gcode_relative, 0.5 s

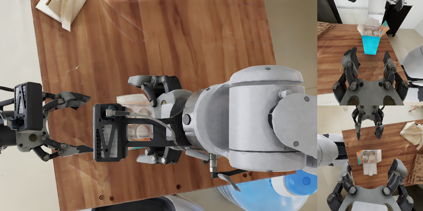R 329 -13 169, 5 54 -84, 100 0 6, 112. L 326 74 88, 5 -97 -22, -99 -7 9, 71. Camera 293 -11 813, 9 -5 -99, -2 -100 5

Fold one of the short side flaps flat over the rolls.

T1 G91 G1 X0.3 Y9.8 Z-0.3 A-1.6 B-0.2 C-0.2 S112.0
T2 G91 G1 X-0.2 Y-1.6 Z-12.7 A-1.9 B-2.2 C-1.8 S72.3
